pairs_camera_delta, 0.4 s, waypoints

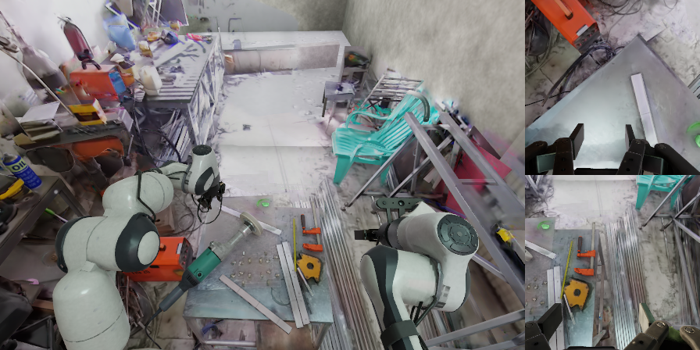R 341 185 784, 3 23 97, 100 1 -3, 88. L -222 130 1189, -1 62 78, 68 -57 46, 52. Camera 1107, -2 -70 -71

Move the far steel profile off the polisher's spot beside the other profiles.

L: position x=+59 y=+19 z=+116 rotation rx=-5.5 ry=-7.4 rz=-10.1 grip=+1
